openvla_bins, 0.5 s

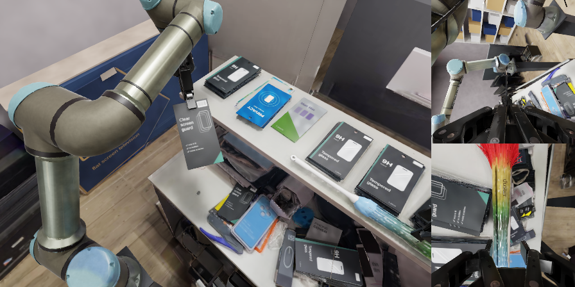R 423 167 497, -4 56 83, -68 59 -43, 51. L -68 -108 686, 25 93 -26, -9 29 95, 3. Camera 913, 0 -59 -81

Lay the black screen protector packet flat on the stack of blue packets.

114 123 126 131 124 145 102 128 128 128 128 128 128 0
